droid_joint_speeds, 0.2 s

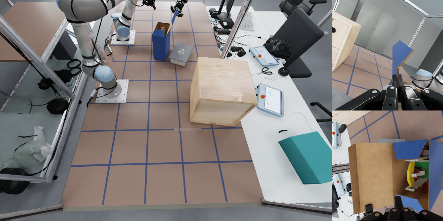R joints 146 -78 76 -101 -123 157, 371 137 416, 55 -14 -82, -79 21 -57, 0. L joints -70 -123 -74 -165 34 -207, 546 188 333, -25 -97 0, -86 22 46, 4. Camera 421 -1124 993, 3 49 -87, 100 -3 2

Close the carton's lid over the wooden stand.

[0.00, 0.00, 0.00, 0.00, 0.00, 0.00, 1.00, 0.04, 0.10, -0.11, 0.05, 0.04, 0.42, 1.00]
